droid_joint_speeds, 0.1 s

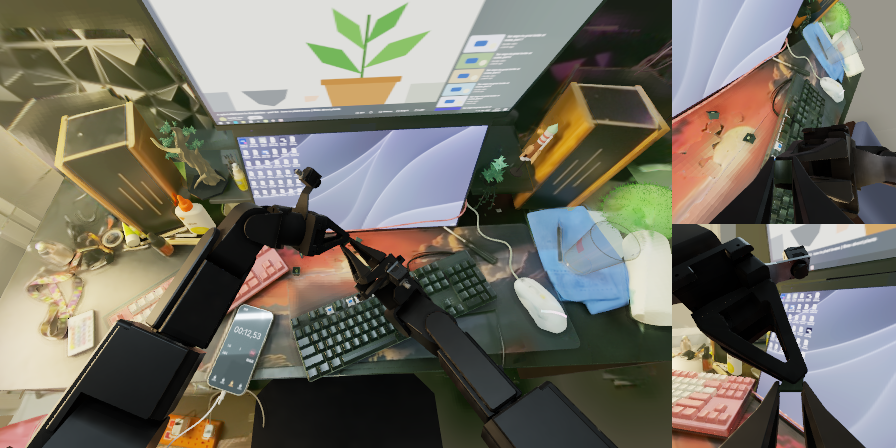R joints 3 8 27 -75 4 15 -38, 471 1 152, 69 68 26, 69 -73 7, 16. L joints 10 -14 -24 89 58 -20 -63, 483 15 167, 15 -82 -55, -60 -52 61, 13. Torso joints 0. Base. Camera 218 24 655, 51 0 -86, -1 -100 -1

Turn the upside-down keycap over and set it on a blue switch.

[0.00, 0.00, 0.00, 0.00, 0.01, 0.00, 0.00, 0.68, 0.00, 0.00, 0.00, 0.00, 0.00, 0.00, 0.00, 0.88, 0.000, 0.000, 0.000, 0.00]
